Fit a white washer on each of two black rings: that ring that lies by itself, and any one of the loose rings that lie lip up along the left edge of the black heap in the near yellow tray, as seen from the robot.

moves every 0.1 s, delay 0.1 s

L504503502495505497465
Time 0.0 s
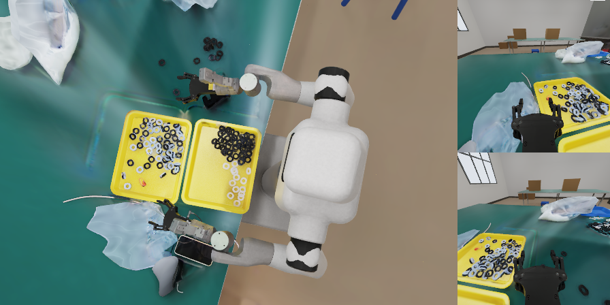C584 R458830341403525504504500600071e600823329 L437834233409526534535499594070e572827189

L507507505490509493465
L508505505487511493475
L509503506487512493493
L511505506487512493500
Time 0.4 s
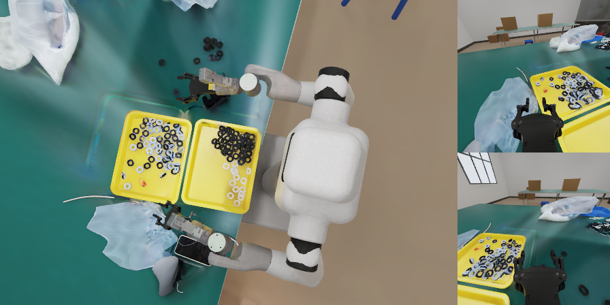C584 R458830341403525504504500600071e600823329 L440837234417540540546507588036e568826182

L512504506488512493500
L514505507488512493500
L515505507487512493500
L517505507487512493500
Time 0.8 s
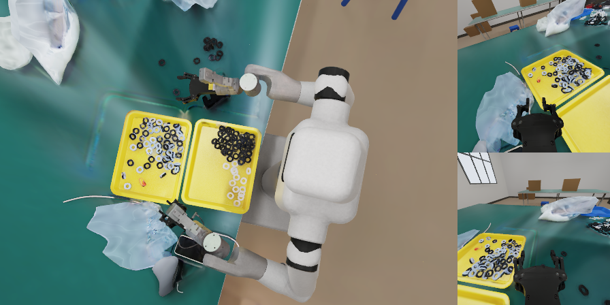C584 R458830341403525504504500600071e600823329 L446841237430556544561515577035e559822172

L517505508487512493500
L519505509487512493500
L521505509488512493500
L522505510488512493500
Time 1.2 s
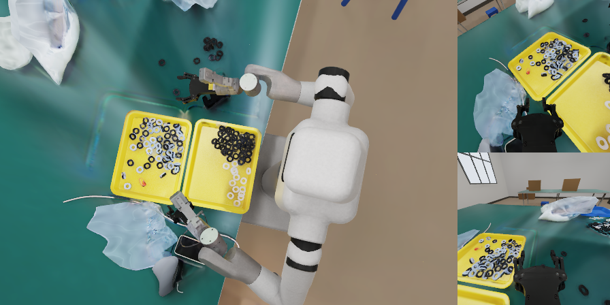C584 R458830341403525504504500600071e600823329 L454844240445571543575520563035e548816163

L523506510487512493500
L525505510487513493500
L525505508486512493500
L528507502483513493500e429421478
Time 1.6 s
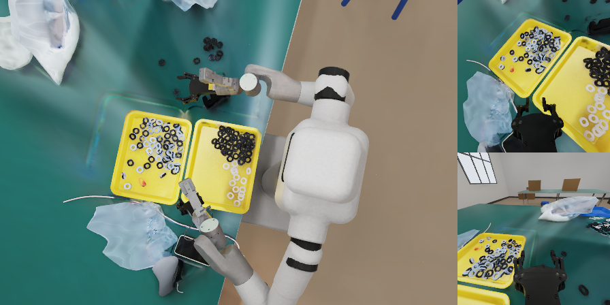C584 R458830341403525504504500600071e600823329 L464846246460582541586518547035e533805156

L532509498481513492500e432424493
L533509496481513492500e439431505
L534508498482513492500e443438517
L536507497482514492500e447443525
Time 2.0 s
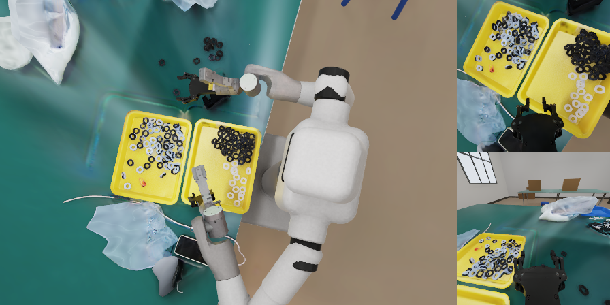C584 R458830341403525504504500600071e600823329 L477850249476592531594515530035e512784154

L536506498482515493500e451448533
L519502498488510497500e468464525
L515501499491508498500
L522504499492507496500
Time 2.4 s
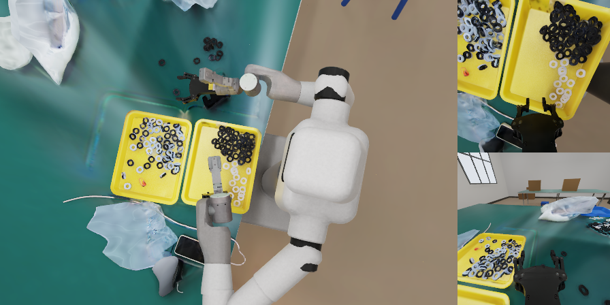C584 R458830341403525504504500600071e600823329 L489852249489598516599509512035e496768163

L523504501493508496500
L518503500494507497500e485483522
L515502499494506497500e486483521
L512502499495505498500
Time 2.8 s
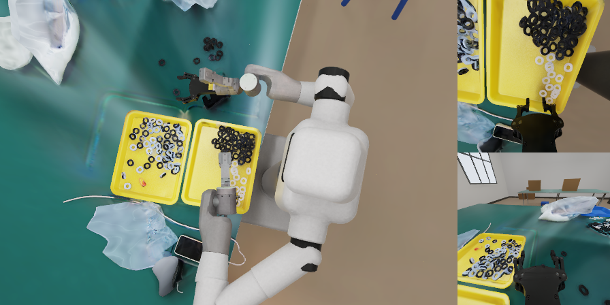C584 R458830341403525504504500600071e600823329 L498854248496600507600503503035e490763171

L509502499496503499500
L508502499497503499500e492485515
L507502500497503499500e493480516
L505501499497503499500
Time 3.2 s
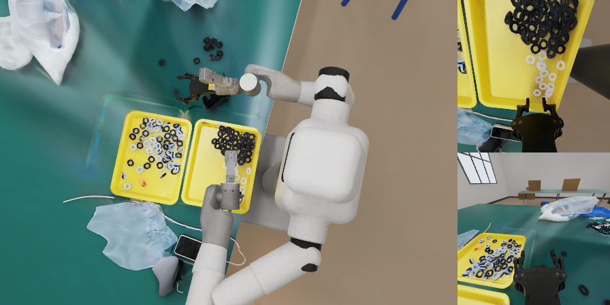C584 R458830341403525504504500600071e600823329 L502855248499600502600501498035e487759176

L504501499
L502503499e497485511
L500505499e496481513
L497503498
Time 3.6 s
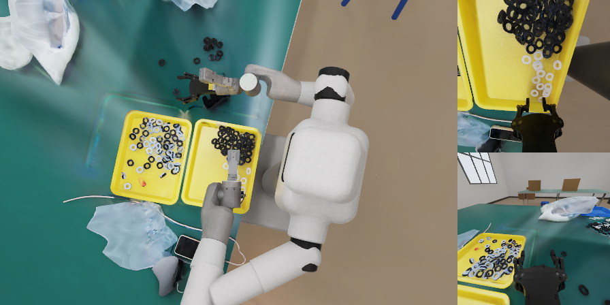C584 R458830341403525504504500600071e600823329 L504856248501600501600499496035e485755180

L498501499
hold
hold
L500504498500504500500
L501507495500509500500
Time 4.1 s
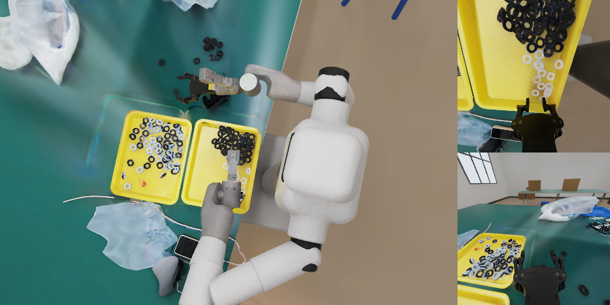C584 R458830341403525504504500600071e600823329 L503856248500600501600500494035e485752182

L503513494499506499500e497493509
L503516496e496492514
L499514497499501500500
L499508498
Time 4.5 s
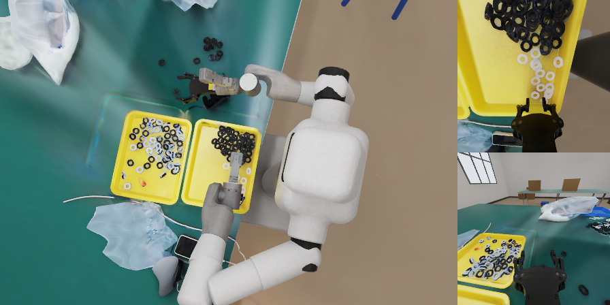C584 R458830341403525504504500600071e600823329 L504861247500600500599500488035e484751185

L501507499
L501507500e498499507
L502508499e498500508
L500508499
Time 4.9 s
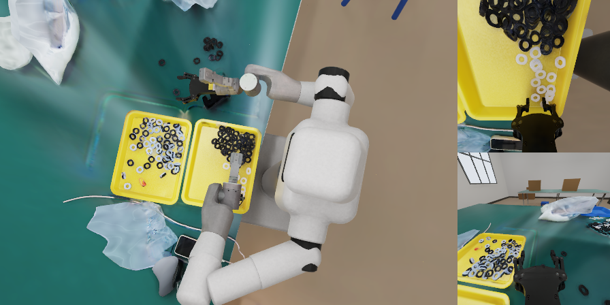C584 R458830341403525504504500600071e600823329 L504864247501600500599499488035e483751187

L499505500
L501505500
L501505500
L501505499
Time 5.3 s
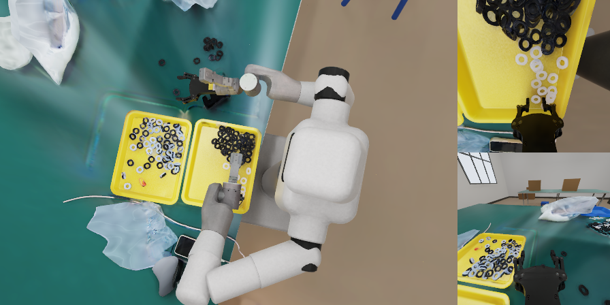C584 R458830341403525504504500600071e600823329 L504866247500600500599500487035e483752188

L500503499
hold
hold
hold
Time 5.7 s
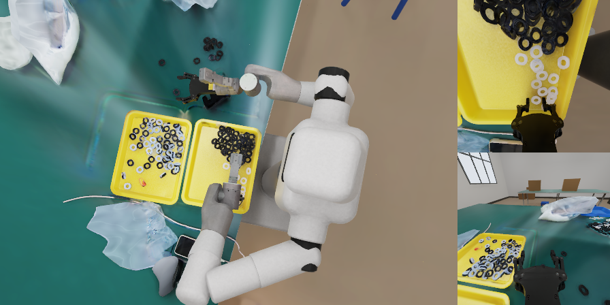C584 R458830341403525504504500600071e600823329 L504867246500600500599500487035e483753188

hold
L501500500500500500464
L501500500500500500465
L500500500500500500475
L500500500500501500475
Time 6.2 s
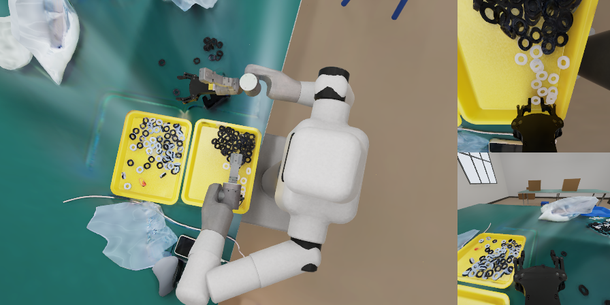C584 R458830341403525504504500600071e600823329 L504867246500600500599500488025e483753188

L500500500500501500475
L500489500
L500478500
L498465509501498501490
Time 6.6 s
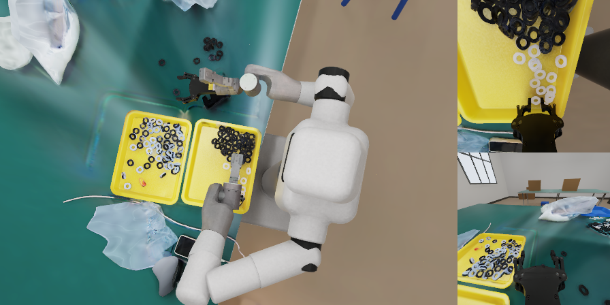C584 R458830341403525504504500600071e600823329 L505865246501600499599499487025e483751188

L497458517501497501490
L495473530501496502490
L494490537501494502490e494484541
L497499537501494501490e495487545
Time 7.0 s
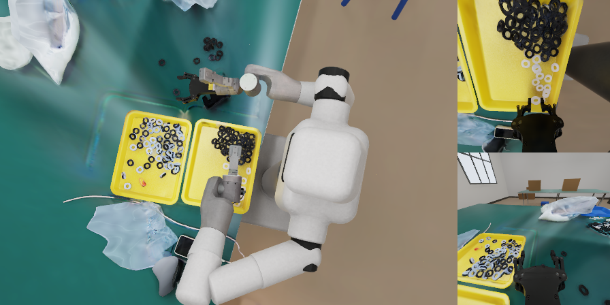C584 R458830341403525504504500600071e600823329 L505853253502600500600498494025e484744191

L495499535500494502490
L496499537500493501490
L497499537500494501490
L498500522
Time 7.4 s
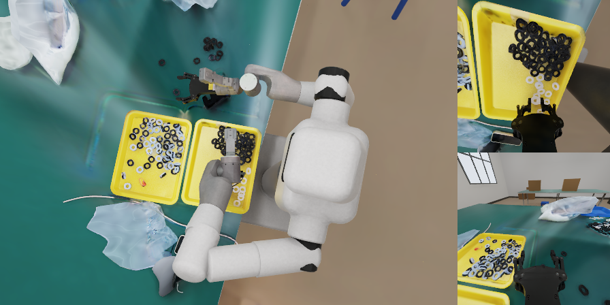C584 R458830341403525504504500600071e600823329 L504853267501600500600499504025e482741207

L499500518501499501490
L499501519
L500501520501499500490
L500501516500498500490
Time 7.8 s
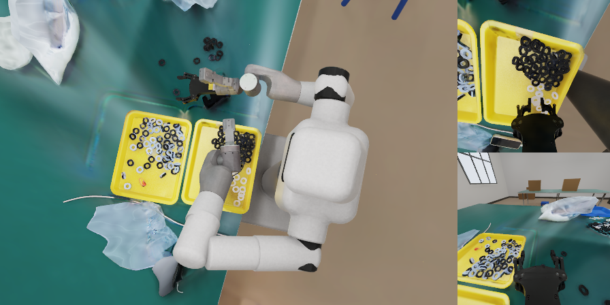C584 R458830341403525504504500600071e600823329 L503853275500600500600500507025e482742214

L499500513
L499500512
L500500510
L500500509500499500490
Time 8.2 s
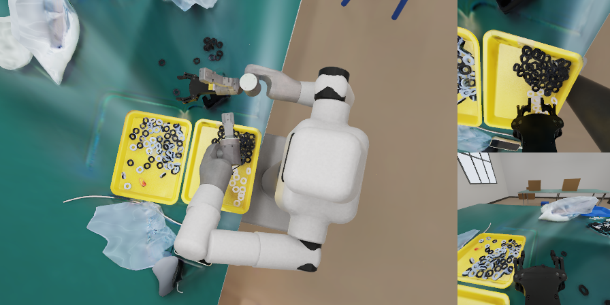C584 R458830341403525504504500600071e600823329 L503854280500600500600500509025e483742219

L500500508
L499501505
L500503502
L500503501e498507497
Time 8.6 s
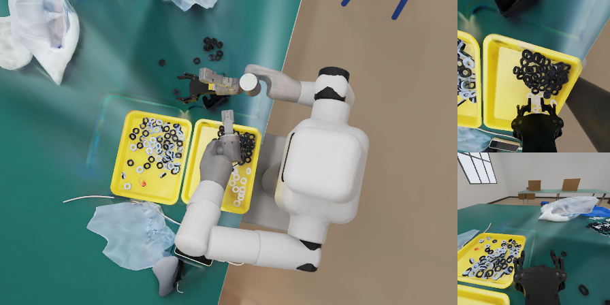C584 R458830341403525504504500600071e600823329 L503854282500600499600500510025e483743221

Le498506497
hold
L499499502
L498499501
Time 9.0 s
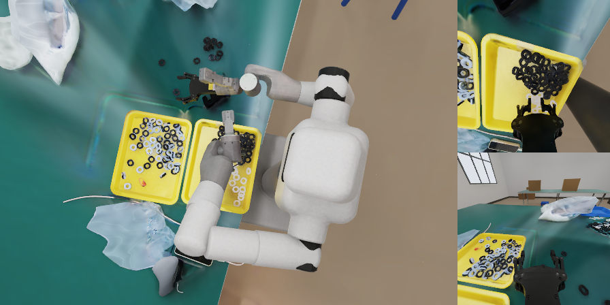C584 R458830341403525504504500600071e600823329 L504855282500600499600500510025e482745221

hold
hold
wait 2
L500508500
L500514500
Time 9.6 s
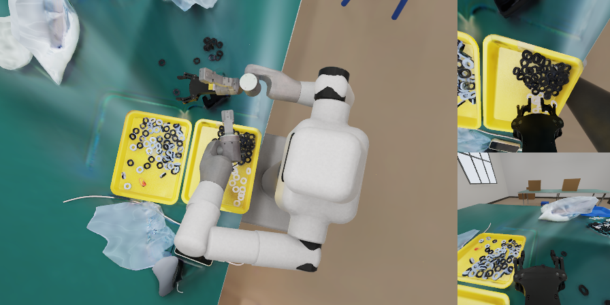C584 R458830341403525504504500600071e600823329 L503855282500600500600500510025e482745221

L502516499
L502512499
L501510499e497514497
L501509499e497515496
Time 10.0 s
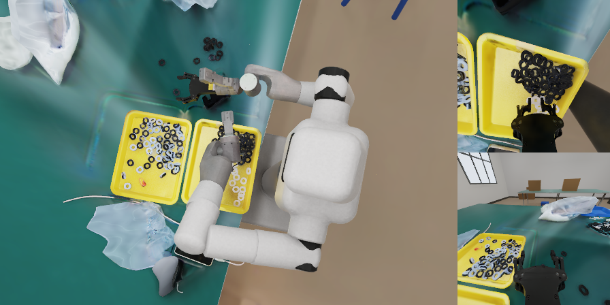C584 R458830341403525504504500600071e600823329 L503860282500600500600500510025e482749221

L502508500
L501505500
L500504500
L500505499
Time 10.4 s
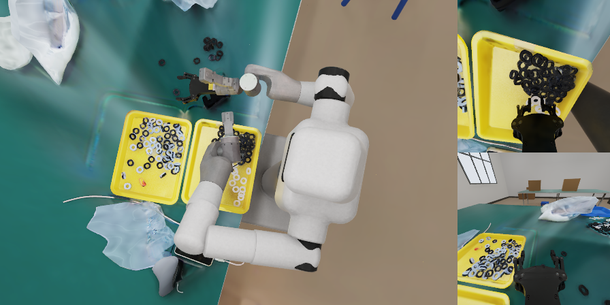C584 R458830341403525504504500600071e600823329 L503862282500600500600500510025e481753221

L500506499
L501507499
L501505499e499509497
L501502499e499507497
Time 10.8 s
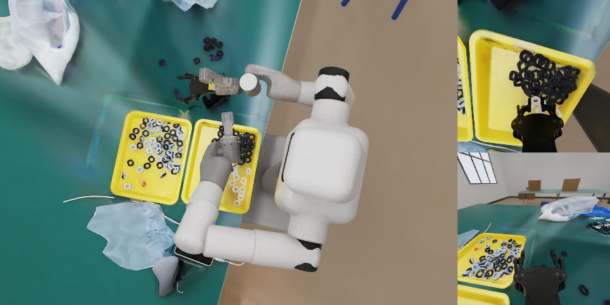C584 R458830341403525504504500600071e600823329 L503864282500600500600500510025e481754221

L501502499
L501502499
L501501499
L501501499
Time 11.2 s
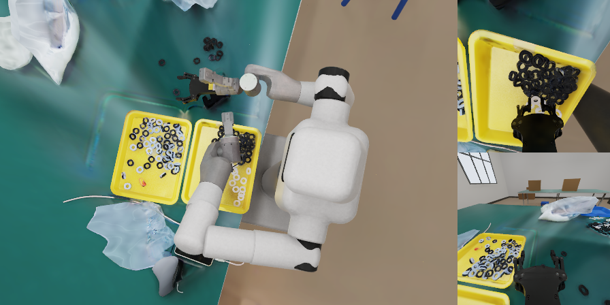C584 R458830341403525504504500600071e600823329 L503864282500600500600500510025e481755220

L501501499
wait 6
L501481499
L501461499
L496468503
L495487503
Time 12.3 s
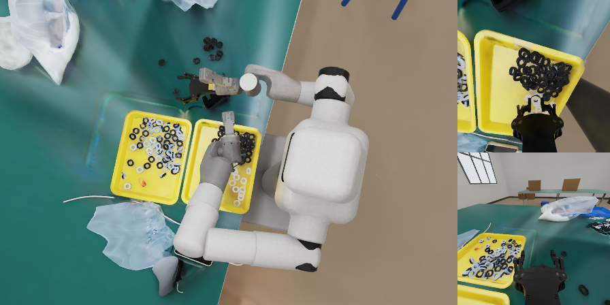C584 R458830341403525504504500600071e600823329 L504856281501600499599499510025e481751219

L499498500
hold
L498499500
L498499500
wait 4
L487496495
L473493489
L472493490
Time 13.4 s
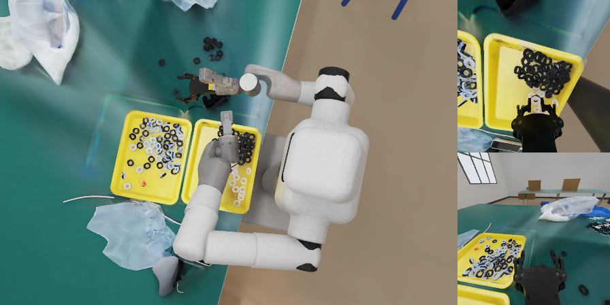C584 R458830341403525504504500600071e600823329 L500854280500600499600500509025e481748216

L473496489e501490485
L470499488e502489487
L464500485
L466500485
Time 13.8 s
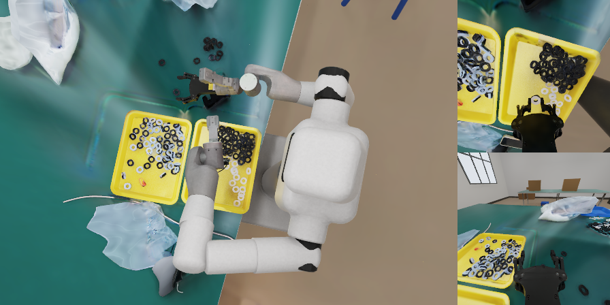C584 R458830341403525504504500600071e600823329 L489852276500600500600500509025e481746210

L467501485e502493488
L469501486e503487494
L465500485
L464500485
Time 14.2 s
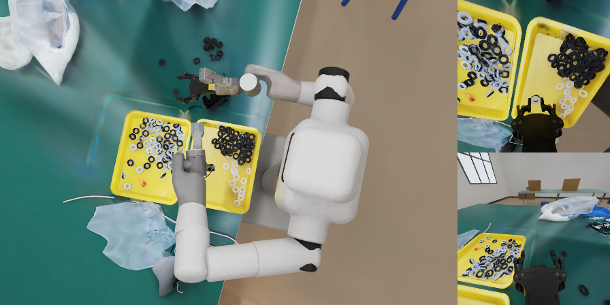C584 R458830341403525504504500600071e600823329 L476852270501600500600499509025e482744205

L466500485
L467500485e503490500
L466500485e502491501
L464500485
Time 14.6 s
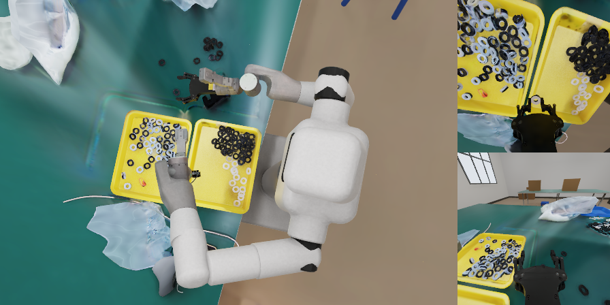C584 R458830341403525504504500600071e600823329 L463852264501600500600499509025e482742203

L466501486
L466501485
L467500485e498508495
L469508486e496517495
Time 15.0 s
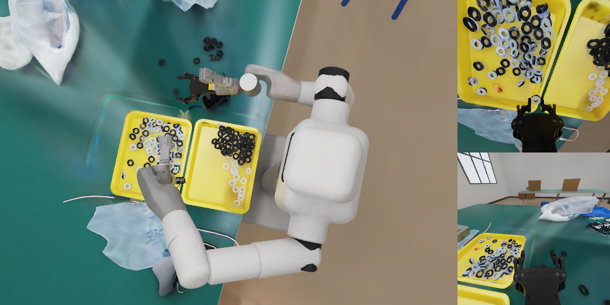C584 R458830341403525504504500600071e600823329 L449852259500600500600500509025e482741204

L476515490
L482517492
L485514493
L492509496e498516496
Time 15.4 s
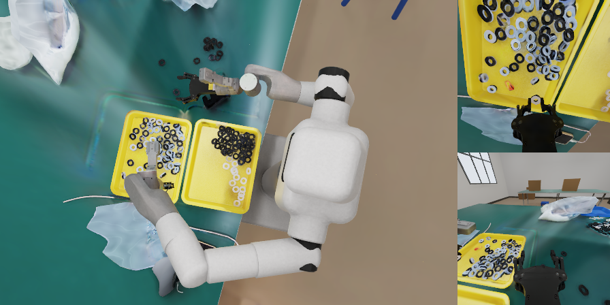C584 R458830341403525504504500600071e600823329 L439856255500600500600500510025e481747203

L498510498e498517493
L503512503
L502513501
L501510500
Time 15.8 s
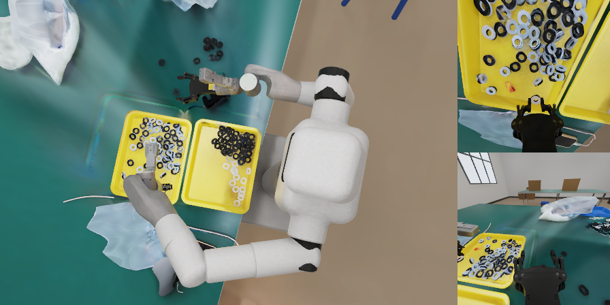C584 R458830341403525504504500600071e600823329 L438860254500600500600500510025e480752203

L501508501
L501508501
L500509502e499512497
L501508501e499511497
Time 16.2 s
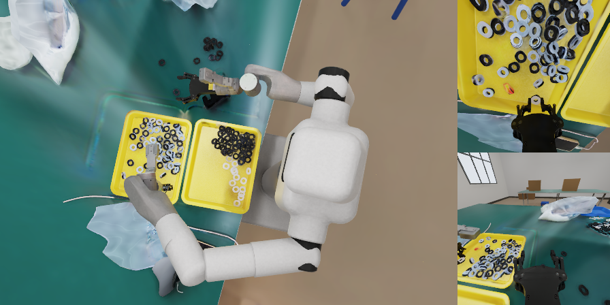C584 R458830341403525504504500600071e600823329 L438863253500600499600500510025e480754203

L503507502
L501503501
hold
hold
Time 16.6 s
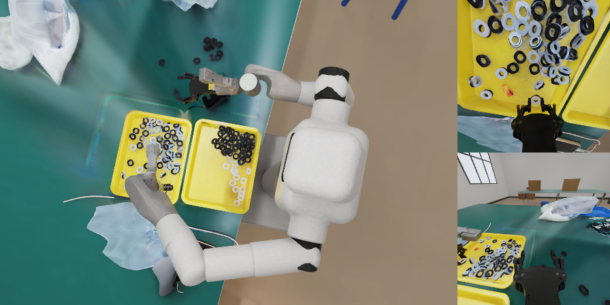C584 R458830341403525504504500600071e600823329 L438865254500600499600500510025e480757202

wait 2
L501501501501500500514
L500501500501500500510
L501500500500500500508
L500500499
hold
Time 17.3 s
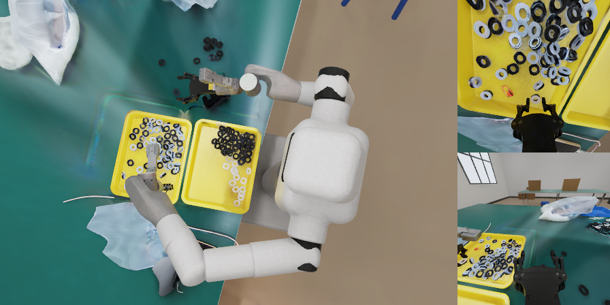C584 R458830341403525504504500600071e600823329 L438865254500600500600500510034e480757202

hold
L500489500
L500478500
L508468501
L517464501500501500500
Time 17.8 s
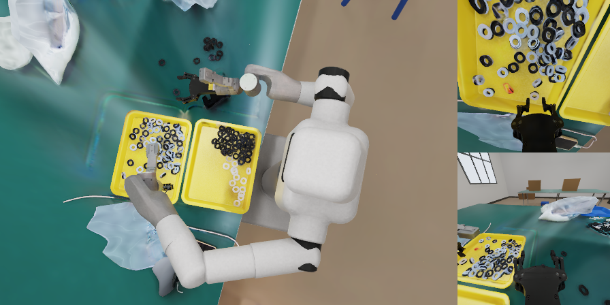C584 R458830341403525504504500600071e600823329 L439860254500600500600500510034e480754201

L528476503501503500500
L533490503
L537499502500502500500
L536499503500503499500
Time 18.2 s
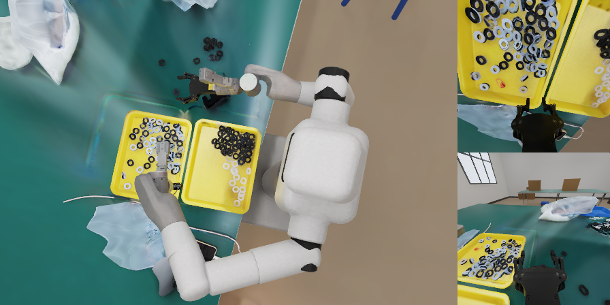C584 R458830341403525504504500600071e600823329 L450852255499600500600501508034e482748194

L538500503500503499500
L536500502500503500500e502495494
L537500502e502493496
L535499500500503500500
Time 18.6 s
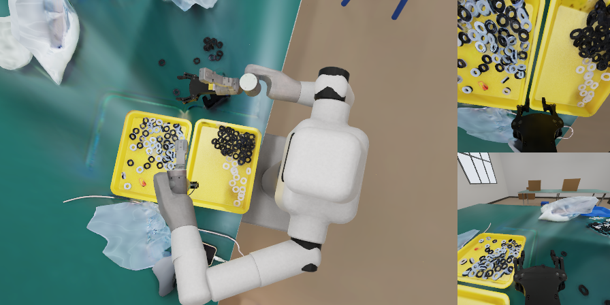C584 R458830341403525504504500600071e600823329 L465853256500600500600500505034e483749190

L535500501500503500500
L536500502500503500500
L538500503500503499500e500495503
L537500503e500489507
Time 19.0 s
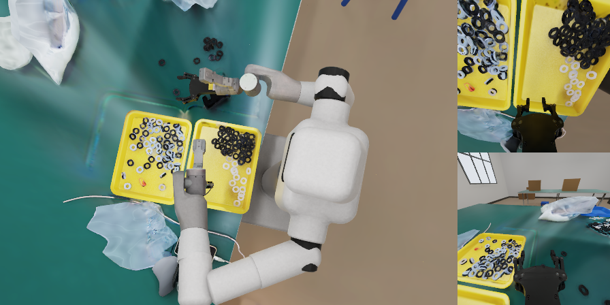C584 R458830341403525504504500600071e600823329 L479852257500600500600500501034e483749188

L533500500499503501500
L535500500500504500500
L535500502500504499500
L522500502e500482516
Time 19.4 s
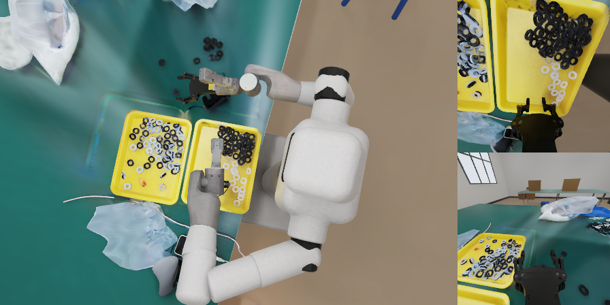C584 R458830341403525504504500600071e600823329 L493852257500600500600500498034e483747191

L517504502e500480520
L512505498
L515507498
L513506499
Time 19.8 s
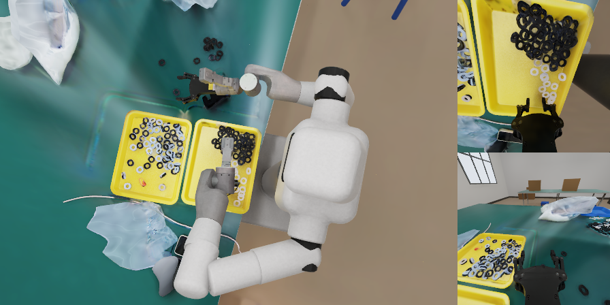C584 R458830341403525504504500600071e600823329 L500854258500600500600500497034e483743196

L512505499e500495512
L510504499e500494511
L506503499
L506503499
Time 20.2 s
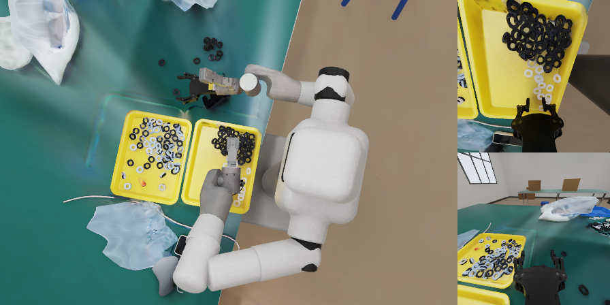C584 R458830341403525504504500600071e600823329 L504856259501600500600499497034e482742200

L506503499
L504504499
L502505499
L501504499
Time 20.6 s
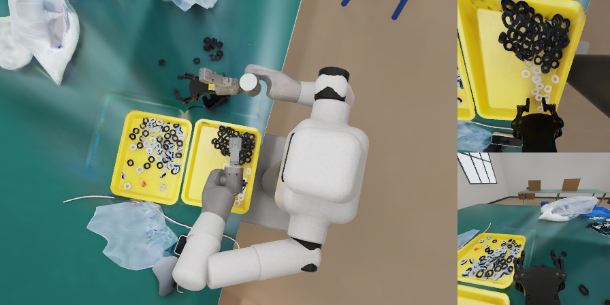C584 R458830341403525504504500600071e600823329 L506857259501600500600499496034e482742201

L500502499
hold
hold
R495503493502497496464 L493490491
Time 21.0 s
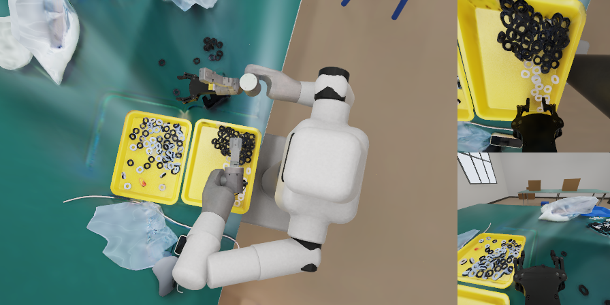C584 R458830341403525504504500600071e599823330 L506857259501600500600499496034e482742200

R491506486504494492464 L487479484
R487504483505493491474 L482472480
R487504482506493491492 L481475477
R488504480506492491500 L480479475501498501500
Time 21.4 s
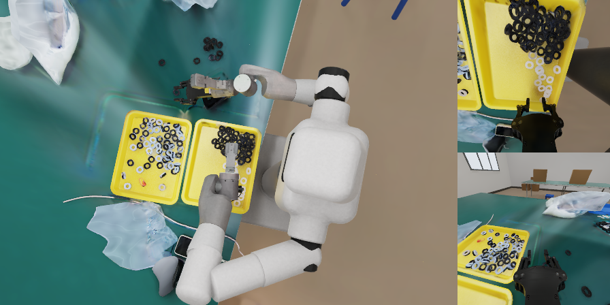C584 R455833336407536499496495600036e594824334 L502850252501600500600499496034e486738191

R489504479505492491500 L481483473500497501500e519485466
R491503477505493492500 L481488470500496501500e519488467
R493503475505493492500 L479492468500496501500
R494505473505493491500 L480495467500495500500
